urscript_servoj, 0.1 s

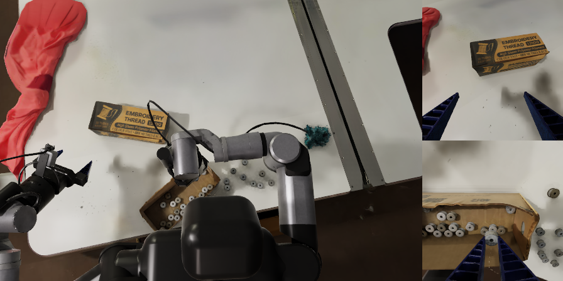R joints -100 -26 71 -97 -93 91 -35, 277 37 110, 0 -1 -100, 64 -76 1, 20. L joints 46 67 57 -122 109 50 119, 339 417 222, 74 -31 -60, -39 -92 -1, 103. Camera 71 -1 1221, 29 -2 -96, -5 -100 1
servoj([-1.7399, -0.4496, 1.2442, -1.7015, -1.6171, 1.5903, -0.6148]) # right
rq_move(205) # right
servoj([0.8008, 1.1709, 0.9999, -2.1300, 1.9008, 0.8810, 2.0705]) # left
rq_move(0) # left

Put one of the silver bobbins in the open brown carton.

servoj([-1.6953, -0.4246, 1.2907, -1.6800, -1.5695, 1.5483, -0.6245]) # right
rq_move(236) # right
